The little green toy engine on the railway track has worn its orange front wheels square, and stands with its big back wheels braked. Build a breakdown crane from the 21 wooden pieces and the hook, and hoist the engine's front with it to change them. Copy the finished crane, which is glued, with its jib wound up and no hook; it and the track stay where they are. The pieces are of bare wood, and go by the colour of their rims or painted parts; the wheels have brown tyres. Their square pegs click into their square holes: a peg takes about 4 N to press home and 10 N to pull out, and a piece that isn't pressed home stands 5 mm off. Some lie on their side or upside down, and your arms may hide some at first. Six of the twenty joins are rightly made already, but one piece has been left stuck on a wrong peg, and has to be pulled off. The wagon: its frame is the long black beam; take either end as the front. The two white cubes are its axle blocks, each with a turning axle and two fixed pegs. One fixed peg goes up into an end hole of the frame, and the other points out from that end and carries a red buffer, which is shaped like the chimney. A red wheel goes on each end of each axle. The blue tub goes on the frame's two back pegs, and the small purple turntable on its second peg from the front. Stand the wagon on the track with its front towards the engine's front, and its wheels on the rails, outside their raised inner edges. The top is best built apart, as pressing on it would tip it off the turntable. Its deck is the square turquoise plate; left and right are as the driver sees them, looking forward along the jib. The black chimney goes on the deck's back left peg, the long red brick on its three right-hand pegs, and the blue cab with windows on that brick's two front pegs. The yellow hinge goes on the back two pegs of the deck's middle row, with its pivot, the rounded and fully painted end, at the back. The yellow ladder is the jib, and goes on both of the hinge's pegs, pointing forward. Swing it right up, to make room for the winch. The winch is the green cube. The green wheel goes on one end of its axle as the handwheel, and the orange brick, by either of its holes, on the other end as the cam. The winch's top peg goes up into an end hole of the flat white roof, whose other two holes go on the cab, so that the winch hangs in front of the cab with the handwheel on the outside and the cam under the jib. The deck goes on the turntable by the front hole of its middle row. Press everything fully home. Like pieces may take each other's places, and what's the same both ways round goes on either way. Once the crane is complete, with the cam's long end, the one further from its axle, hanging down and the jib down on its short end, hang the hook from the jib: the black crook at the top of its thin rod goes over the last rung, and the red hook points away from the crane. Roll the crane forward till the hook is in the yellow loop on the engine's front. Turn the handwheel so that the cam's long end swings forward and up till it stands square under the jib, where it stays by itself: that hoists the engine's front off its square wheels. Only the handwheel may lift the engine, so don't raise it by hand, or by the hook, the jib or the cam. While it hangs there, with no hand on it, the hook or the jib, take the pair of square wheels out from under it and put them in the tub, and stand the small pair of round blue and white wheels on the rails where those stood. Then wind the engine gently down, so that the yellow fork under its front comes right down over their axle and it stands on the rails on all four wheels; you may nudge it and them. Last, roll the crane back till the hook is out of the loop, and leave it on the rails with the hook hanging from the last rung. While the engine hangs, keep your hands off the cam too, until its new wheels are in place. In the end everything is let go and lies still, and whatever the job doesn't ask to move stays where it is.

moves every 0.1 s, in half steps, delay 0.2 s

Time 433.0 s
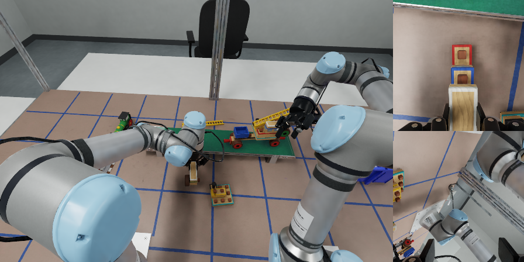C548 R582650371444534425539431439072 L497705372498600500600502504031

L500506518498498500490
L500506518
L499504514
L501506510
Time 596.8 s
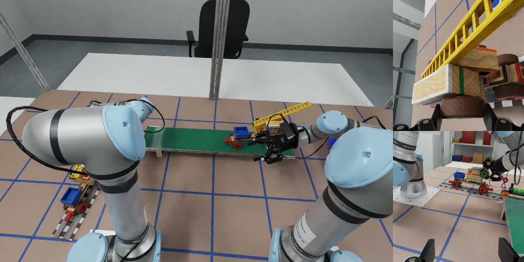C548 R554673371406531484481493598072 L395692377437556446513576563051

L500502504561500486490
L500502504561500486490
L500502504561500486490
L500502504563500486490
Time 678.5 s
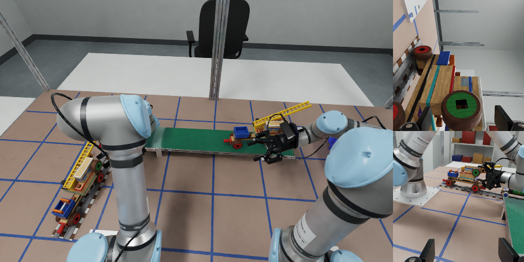C548 R554673371406531484481493598072 L396691367436505424499400494075

L507500507
L507500507
L507500507
L507500507
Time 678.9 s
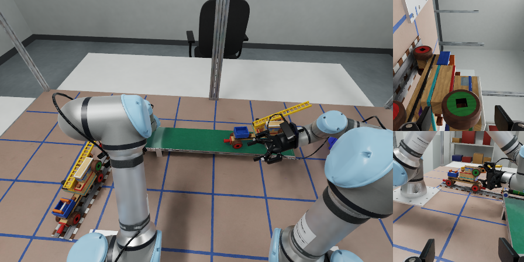C548 R554673371406531484481493598072 L396691368436505424499400494075

L507500507
L507502507
L505502506
L502502504
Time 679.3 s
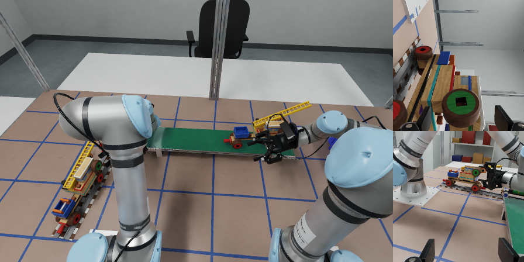C548 R554673371406531484481493598072 L397691369436505424499400494075

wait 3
L503502512508500503500
L506502544531500509500
L514502593564502516500
L523492648599500525500
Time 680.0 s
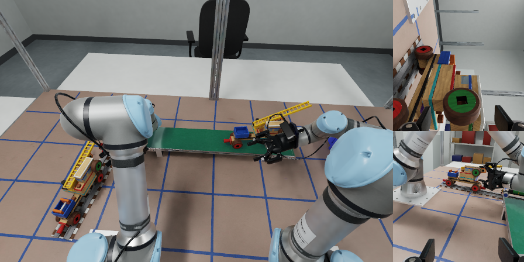C548 R554673371406531484481493598072 L398691370435506424499400493075

L534472700629498530500
L541444735648496533500
L548418747653492528500
L539426691618494521500
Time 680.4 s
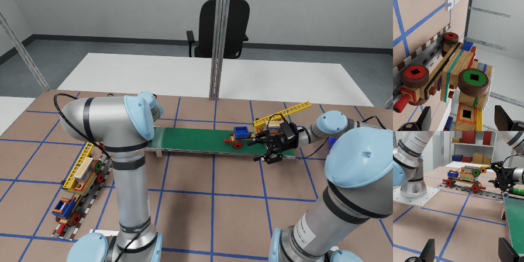C548 R554673371406531484481493598072 L400691385434526430508409459075

L537416669604492515500
L529428626577494509500
L522446586553496505500
L513462553532498503500
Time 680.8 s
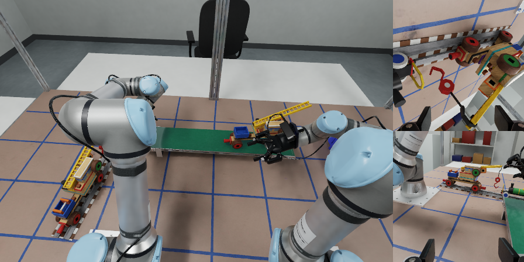C548 R554673371406531484481493598072 L405683410431552449517444419075

L507476528518498502500
L503486514510500501500
L501492506
L500494502
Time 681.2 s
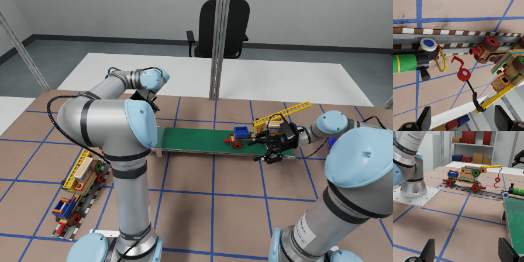C548 R554673371406531484481493598072 L407678418431559458519459411075

L500496500
hold
hold
hold
